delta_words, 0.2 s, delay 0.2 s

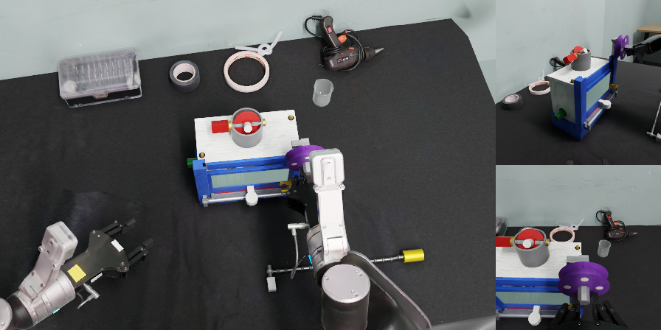R 96 908 399, -9 42 90, 99 0 10, 14. L -192 995 326, 68 31 66, 70 0 -72, 35. Camera 1110, 0 91 41, 100 0 0

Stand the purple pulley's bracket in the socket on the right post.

R down 2 tipaway 0 open 12 L right 0 tipaway 0 open 1
